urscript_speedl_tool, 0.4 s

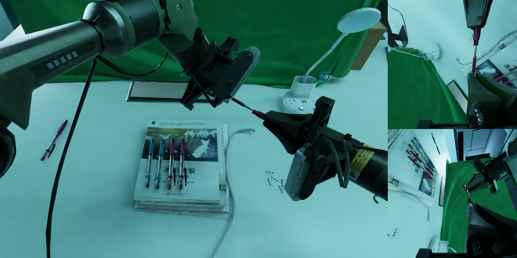R 155 299 306, -67 15 73, -2 -98 18, 10. L 77 300 379, 52 81 27, -58 57 -58, 8. Camera 518, 3 73 68, 100 -4 0

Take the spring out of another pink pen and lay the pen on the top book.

speedl(in_tool([0.001, 0.002, 0.019, 0.00, 0.00, 0.00]), a=5) # right
rq_move(255) # right
speedl(in_tool([0.000, 0.000, 0.000, 0.00, 0.00, 0.00]), a=5) # left
rq_move(255) # left
